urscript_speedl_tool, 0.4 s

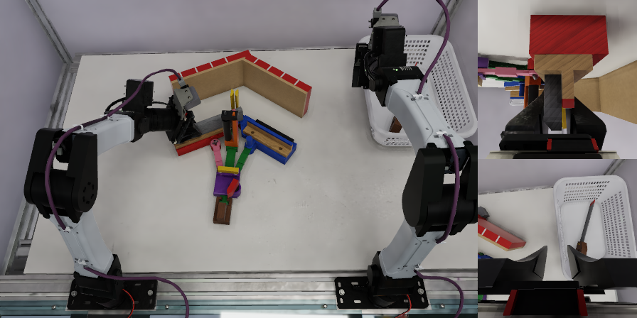R 299 747 659, 15 60 79, 99 -8 -13, 45. L -140 863 589, 79 50 35, -40 0 92, 22. Camera 929, -3 87 50, 100 3 0

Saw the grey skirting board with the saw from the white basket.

speedl(in_tool([-0.017, 0.141, 0.022, -0.18, -0.21, 0.29]), a=5) # right
rq_move(129) # right
speedl(in_tool([0.000, 0.000, 0.000, 0.00, 0.00, 0.00]), a=5) # left
rq_move(255) # left
